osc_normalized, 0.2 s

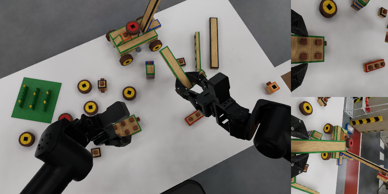R 480 -264 149, 86 15 -50, 17 -99 0, 31. L 429 -32 57, 0 -50 -86, -100 0 0, 58. Camera 221 -8 1004, 28 -13 -95, -43 -90 0

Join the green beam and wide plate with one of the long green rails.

[0.000, 0.000, 0.000, 0.000, 0.000, 0.000, 1.00, -0.003, 0.018, 0.023, 0.005, 0.007, 0.001, -0.28]
